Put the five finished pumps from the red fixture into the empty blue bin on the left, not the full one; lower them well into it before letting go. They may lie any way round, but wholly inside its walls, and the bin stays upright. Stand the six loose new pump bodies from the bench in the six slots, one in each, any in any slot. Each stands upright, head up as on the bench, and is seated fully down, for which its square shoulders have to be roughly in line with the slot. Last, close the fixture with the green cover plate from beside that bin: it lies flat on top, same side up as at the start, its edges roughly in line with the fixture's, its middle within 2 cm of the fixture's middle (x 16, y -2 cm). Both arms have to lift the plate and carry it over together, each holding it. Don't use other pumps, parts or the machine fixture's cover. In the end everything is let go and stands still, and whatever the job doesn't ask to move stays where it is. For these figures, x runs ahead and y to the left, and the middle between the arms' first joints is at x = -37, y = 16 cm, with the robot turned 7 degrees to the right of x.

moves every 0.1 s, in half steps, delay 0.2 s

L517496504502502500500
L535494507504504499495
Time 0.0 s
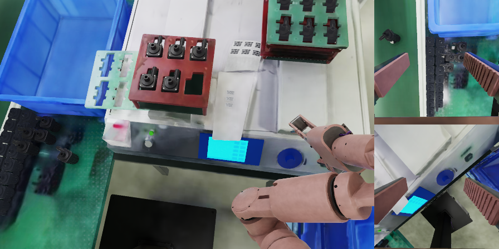C570 R559658290505596528562519424082e522630252 L337658320503596527599500487081e310631277

L566486513508510497490e510482527
L596480519510516497491e519474538
L612476523512520498491
L627472527514520496494
L631472526514520496491
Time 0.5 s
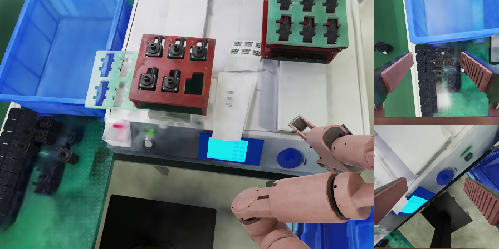C570 R559658290505596528562519424082e522630252 L360653325509593535597500474069e317626284

L631472526513520494494e555466535
L633472526513522494500e552466529
L629472527513522494500
L631472524513520492500
L631472524515520492500
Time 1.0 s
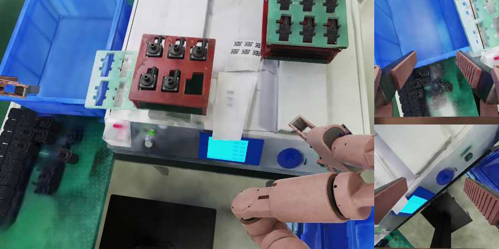C570 R559658290505596528562519424082e522630252 L396646333521588543590500456062e334619292

L631472524513520492500
L631472524513520492500
L631472526513522490500
L629474525511522490500
L631472524511520490500
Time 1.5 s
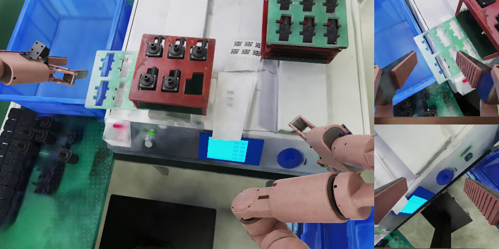C570 R559658290505596528562519424082e522630252 L431639340537580547579500438062e350611294

L628472523513520490500
L628472523512520488500
L630476522511522488500
L616484520509520491500
L604490520507514491500
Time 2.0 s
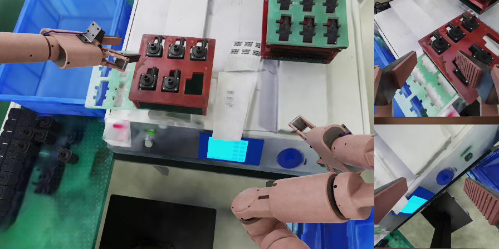C570 R559658290505596528562519424082e522630252 L466633348554570547565501424062e363603292

L567506515503508494500e545486478
L536518509e528502480
L516512502
L506500497
L504498497
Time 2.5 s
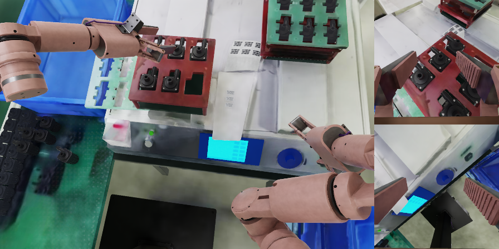C570 R559658290505596528562519424082e522630252 L478636351559568545561500421062e373599289

L504498497
L504498497
L504498497
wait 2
L512516500500502500500
L521530503
L521538505500502500500
L523540505502504500500
L515530504
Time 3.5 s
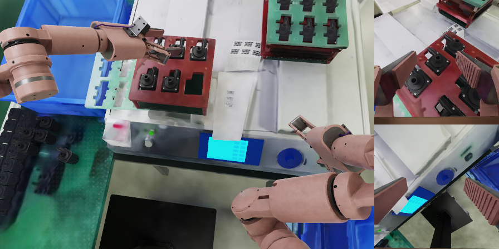C570 R559658290505596528562519424082e522630252 L483641352560566544559500419062e375599287

L507522505
L505514503
L502510502
L504506501
L502506502
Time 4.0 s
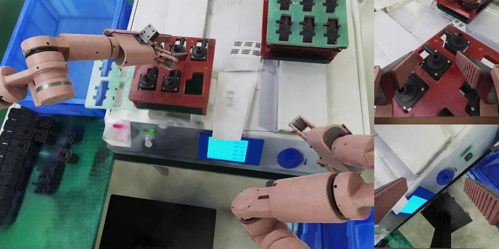C570 R559658290505596528562519424082e522630252 L484646353560566544559500419062e377599286

L502502500500500500460
L500500500500500500460
L500496500500500500460
L500498498500500500460
L500500500500500500460
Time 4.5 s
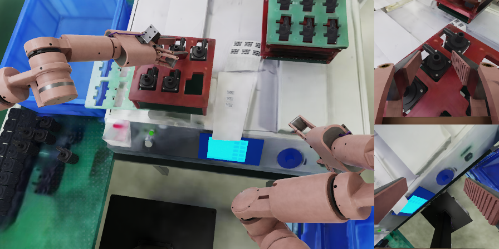C570 R559658290505596528562519424082e522630252 L485646353560567544559500419049e377599285

L500498500500500500460
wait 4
L500486500
L500468500
L500438500
L500416502
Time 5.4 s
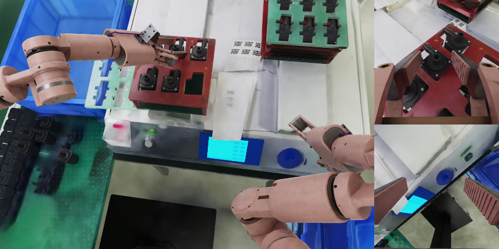C570 R559658290505596528562519424082e522630252 L485643353560567544559500419049e377596286

L494410501500498500490
L488410498
L450432491502488500490
L413456486502476500490
L392484481500474500490
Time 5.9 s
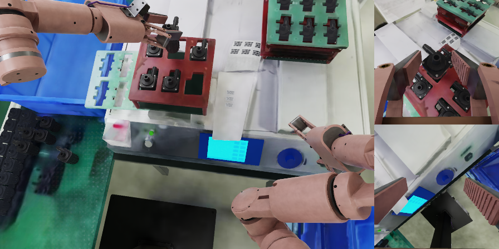C570 R559658290505596528562519424082e522630252 L476620351557567548565500424049e374593289

L376504481500472500490e458580500
L375516487500470500490e460580491
L378524491498470498490
L378530507500474500490
L377542519500474500490
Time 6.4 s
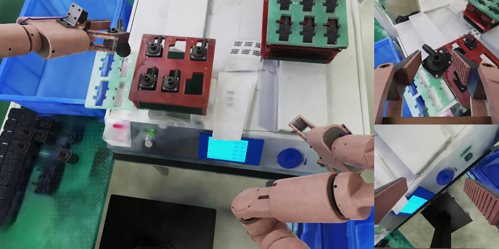C570 R559658290505596528562519424082e522630252 L446621348542567561582500443049e362608290

L382552535500476500490
L387560546500480500490
L393566557498482500490
L402570566498484500490
L409574571500484502490
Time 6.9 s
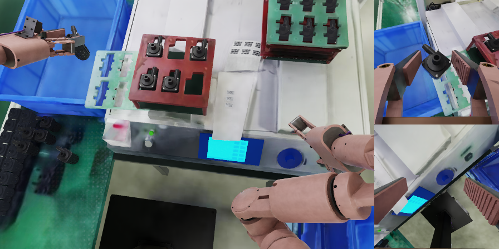C570 R559658290505596528562519424082e522630252 L415635358529567569592500461049e345621289

L412576577500486502490
L412576579500488502490
L412576577498488500490
L414576577498488500490
L414574579500486502490
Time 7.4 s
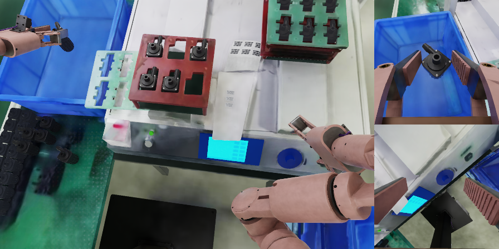C570 R559658290505596528562519424082e522630252 L392654379521566572596500473049e329627286

L415580574500486502490
L417584572498488500490
L437592553498492500490
L457596538500494500490
L476582517
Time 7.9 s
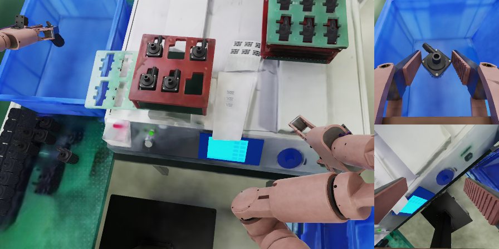C570 R559658290505596528562519424082e522630252 L370680400512567574599500484049e323628285

L496560501
L502540498
L500526498
L500512500
hold
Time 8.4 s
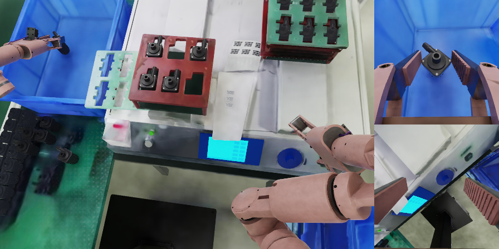C570 R559658290505596528562519424082e522630252 L368692401511567574599500484049e326629283

hold
hold
L500500500500500500514
L500498500500500500513
L500498500500500500511
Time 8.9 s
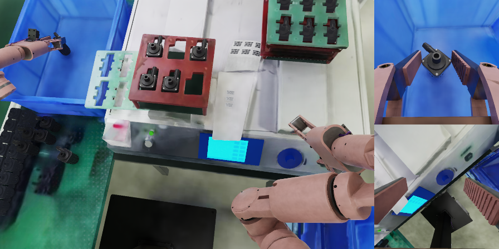C570 R559658290505596528562519424082e522630252 L368693401511567573599500484049e326630283

hold
hold
hold
hold
hold
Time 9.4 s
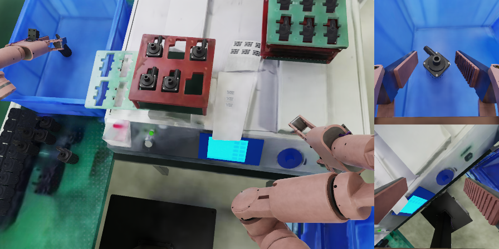C570 R559658290505596528562519424082e522630252 L368692401511567574599500485060e325630283

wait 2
L499486496
L499468492
L496448474500498500500
L492436459500494500500
L492438426502486500500
L488444399500480500500
L488456387500478500500
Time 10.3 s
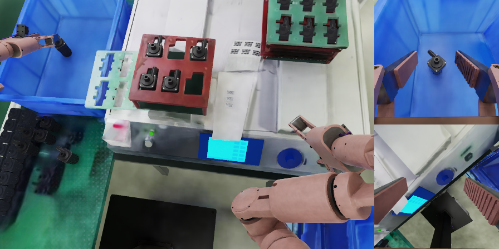C570 R559658290505596528562519424082e522630252 L366678391506566575600501491060e322633279

L488458383500476500500
L489466378500478498500
L489470380502478498500
L487480379500476500500
L489484376500476500500
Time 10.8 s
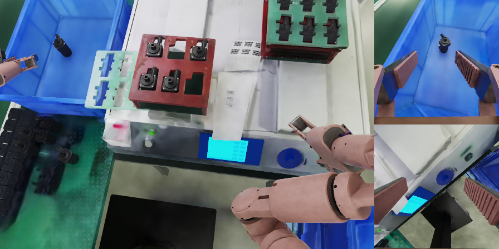C570 R559658290505596528562519424082e522630252 L361666355487566574599501517060e328645263

L489494376502476498500
L487504375502474498500
L486526381500472500500
L487542389500470500500
L486564397500468502500
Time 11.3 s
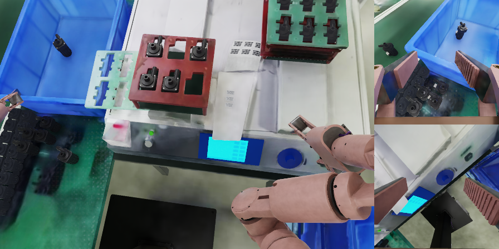C570 R559658290505596528562519424082e522630252 L357666326470565570592500540060e337651248

L485580407500466502500e527510401
L484580426498468502500e526504414
L486578439496472501500
L491556461498482500500
L493536477500488500500
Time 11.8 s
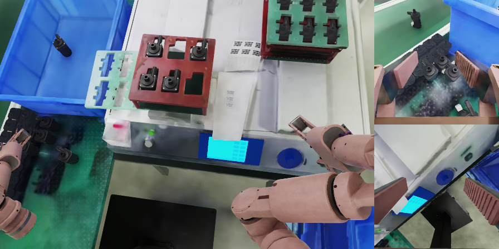C570 R559658290505596528562519424082e522630252 L353685303450564558575500566060e342654229

L496516488500494500500
L499502496
hold
hold
L495516507500504500500
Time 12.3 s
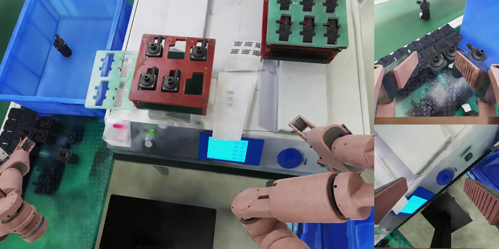C570 R559658290505596528562519424082e522630252 L352690301447564556572500569060e342654225

L489530512500506500500
L487534510500506502500
L487534510500506502500
L487528510
L489524508498502500500
L493518507
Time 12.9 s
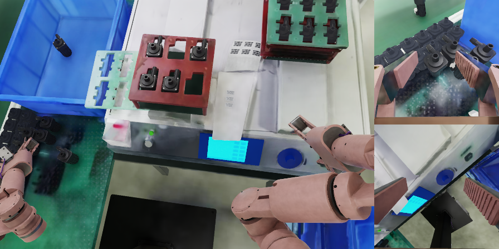C570 R559658290505596528562519424082e522630252 L350698303449564558575500566060e338655224

L495510505
L498506502
L498506502
L498504502
hold
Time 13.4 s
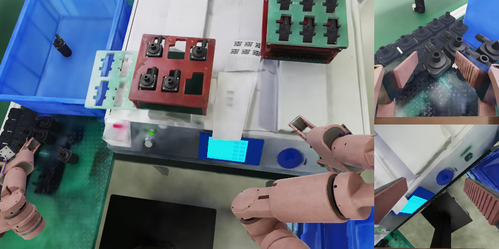C570 R559658290505596528562519424082e522630252 L348701304450564558576501565060e336655224

hold
hold
L500500500502500500460
L500500500502500500460
L500500500500500500460
L500500500500500500460
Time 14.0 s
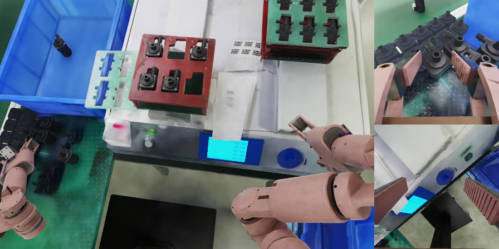C570 R559658290505596528562519424082e522630252 L348701305450564558576500565049e336655225

L500500500500500500460
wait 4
L500484500
L500468500
L500438500
L500414500
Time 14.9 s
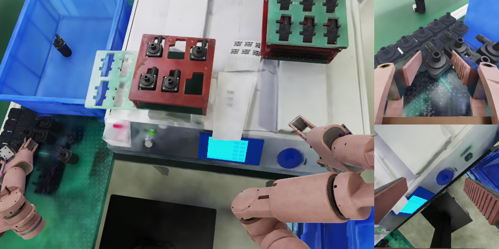C570 R559658290505596528562519424082e522630252 L348696304449564558576502565049e338654227

L511394507
L522378513
L557390531504502499490
L583406545504504499490e604466554
L597418555504510501490e596460549
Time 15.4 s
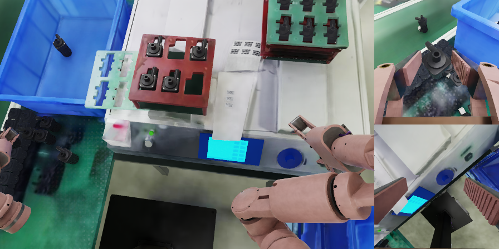C570 R559658290505596528562519424082e522630252 L353670307449563558576501565049e348652234

L601432559506516501490
L595432558508528503490
L589430556511536507490
L578432554515544506490
L570432551517550506490
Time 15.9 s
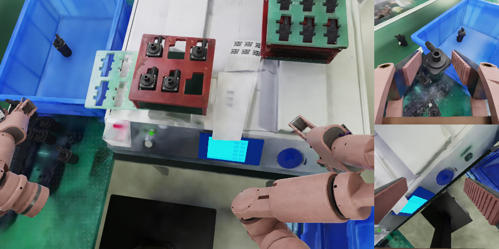C570 R559658290505596528562519424082e522630252 L381649324464557574590501543049e363645248

L563436548519554503490e452506545
L559438546519558503490e437512541
L555438545518558501490
L552438543520558497490
L552438543520560497490
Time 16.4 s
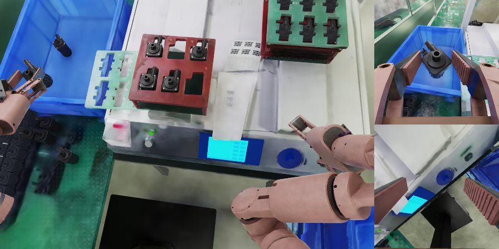C570 R559658290505596528562519424082e522630252 L397633336504543590600501496049e352645258

L552438543520560495490e399498532
L556440539517556494490e404484536
L560446536511554492490
L582454525508550497490
L595462517504542499490
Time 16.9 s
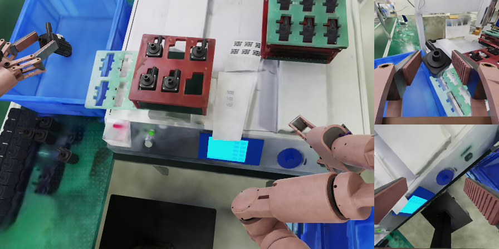C570 R559658290505596528562519424082e522630252 L418616346561527575578500437049e331639272

L611478499497528505490
L617490486491516511490
L625502469488508514490
L622510461488498516490
L625516454486496518490
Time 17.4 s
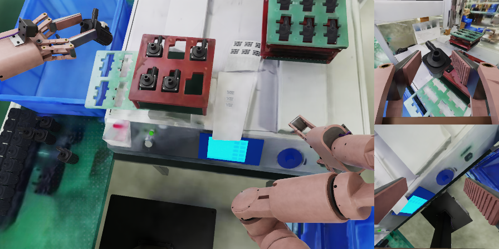C570 R559658290505596528562519424082e522630252 L449615343570538560565500424049e341624285

L625516454484496518490
L623516453486496516490e641440466
L621514453486494516490e633428457
L607514457486494514490
L596510463488496514490
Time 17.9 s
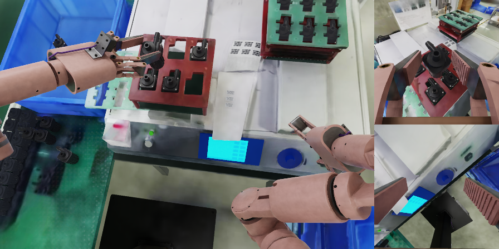C570 R559658290505596528562519424082e522630252 L481621332559558557569501428049e374609282

L565508475491498509490
L544502482495500505490
L519502493e516466496
L504496497e501484506
hold
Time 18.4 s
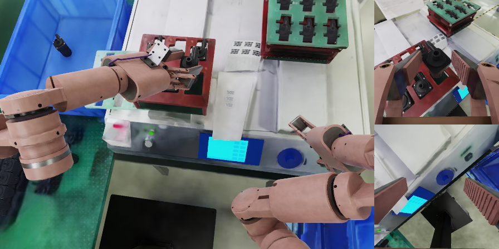C570 R559658290505596528562519424082e522630252 L494624327554565554571500429049e389595275

hold
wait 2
L502510500
L502520500502498498490
L502534498
L502546498502500500490
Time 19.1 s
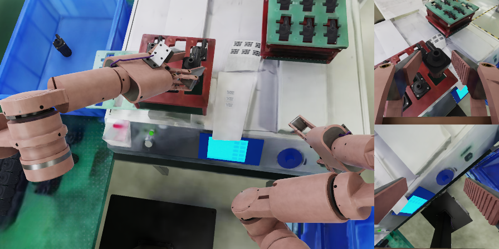C570 R559658290505596528562519424082e522630252 L494626327554564555571500430049e389596275

L500550500
L500556498
L500554498
L498552500
L498542500
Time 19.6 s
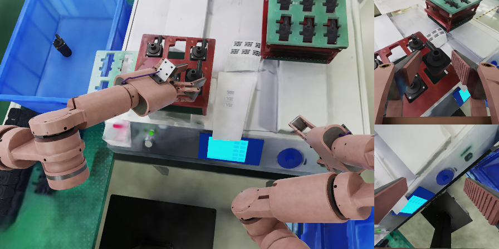C570 R559658290505596528562519424082e522630252 L495639327555563555571500429049e387603274

L500530498
L500522500
L500516500
L500508500
hold
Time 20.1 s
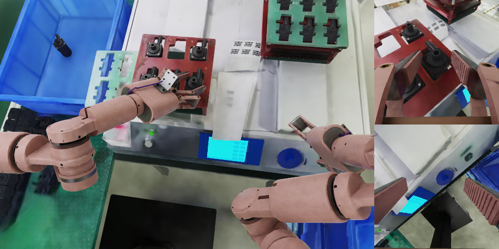C570 R559658290505596528562519424082e522630252 L495645327554563555571501429048e386606273

hold
hold
L500500500500500500514
L500498500500500498513
L500498500500500498512
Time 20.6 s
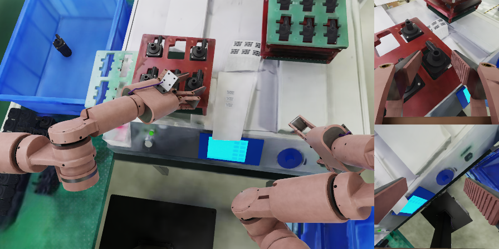C570 R559658290505596528562519424082e522630252 L495646327554563555571501430053e386607273

hold
hold
hold
L495484497
L493468493
L492454499
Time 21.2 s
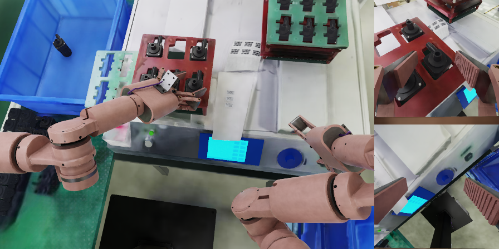C570 R559658290505596528562519424082e522630252 L494644327555563555571500430060e385606274

L489444506502502500500
L494456543505510495500
L501474579509516491500
L497492593507516491500
L501502593507516491500
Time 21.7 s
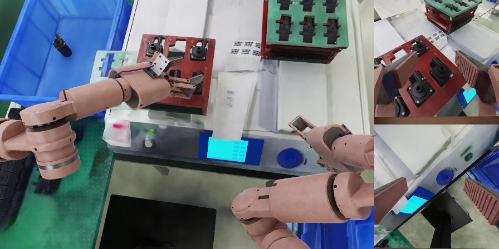C570 R559658290505596528562519424082e522630252 L493633335561559553565501424060e383604279

L505514562503506495500
L506526529500500498500
L505514509
L500504502
hold
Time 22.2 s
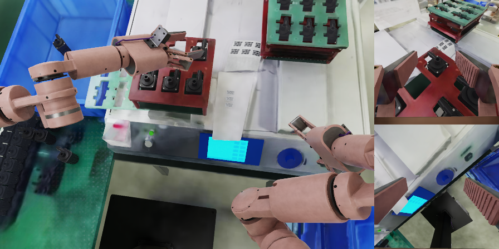C570 R559658290505596528562519424082e522630252 L495636348567554550560500420060e379602283

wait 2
L505514503
L511526507500502502500
L511530507
L511528507
L509522505
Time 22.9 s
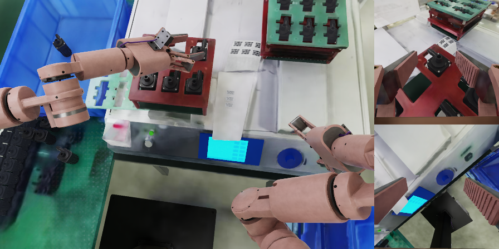C570 R559658290505596528562519424082e522630252 L496641350567555550559500419060e380601282

L506518503
L505512503
L502508502
L502508502
L502506502
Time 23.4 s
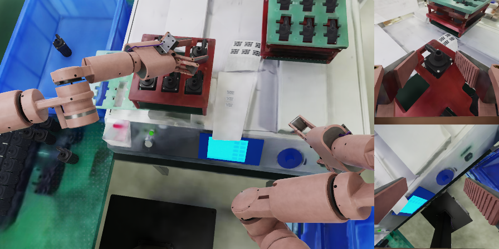C570 R559658290505596528562519424082e522630252 L498646351567555550559501419060e383600280

L502502500500502500460
L500500500500502500460
L500500500500500500460
L500500500500500500460
L502502500500502500460
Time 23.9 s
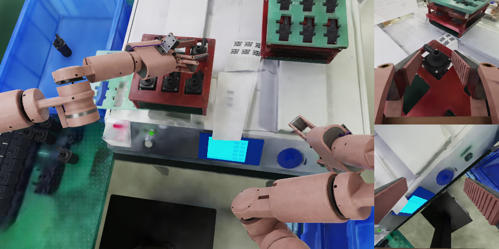C570 R559658290505596528562519424082e522630252 L498646351567555550559501419049e383600280

hold
hold
hold
L500484500
L500468500
L500440500
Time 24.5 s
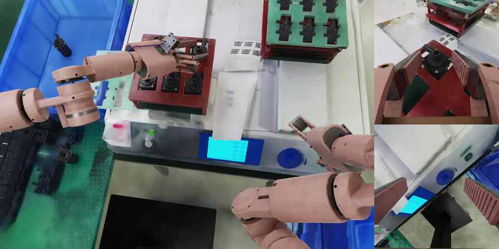C570 R559658290505596528562519424082e522630252 L498645351567555549559501419049e383597281

L500418500
L497410505
L491414507
L459440528500498498490
L432462546500496498490
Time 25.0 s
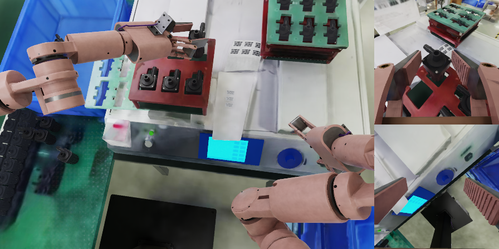C570 R559658290505596528562519424082e522630252 L497626351567555549559500419049e379594285

L405492560500494500490
L389510570
L385520572500496500490
L383524577500492500490
L385528571500492500490e427536514
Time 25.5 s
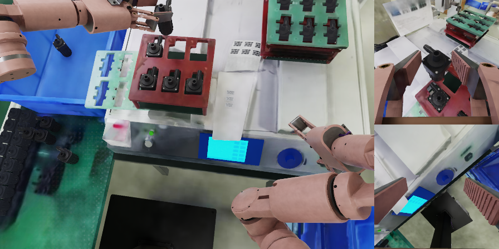C570 R559658290505596528562519424082e522630252 L468624369566555552562501422049e360599295

L382534569500492502490e429534510
L387542562498490500490
L387550560498490500490
L390562554500488500490
L393570547500484500490
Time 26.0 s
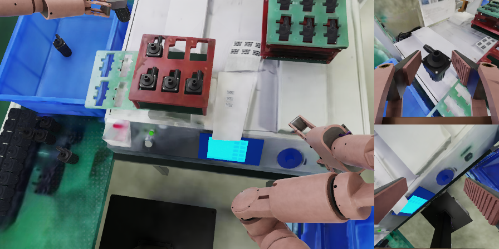C570 R559658290505596528562519424082e522630252 L438634387561555557568501427049e341608296

L398582536498482500490
L399588532500482500490
L406598523500480500490
L411604516498478500490
L421608511498480500490
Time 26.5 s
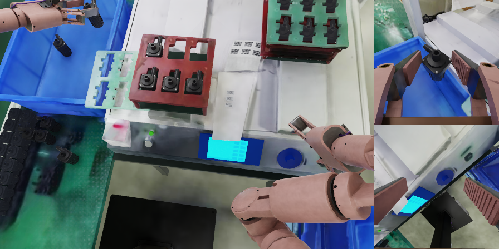C570 R559658290505596528562519424082e522630252 L413654396551554567579501439049e330620291

L425612510498480500490
L444616506498486502490
L466612503498490500490
L482588499498494500490
L497562496
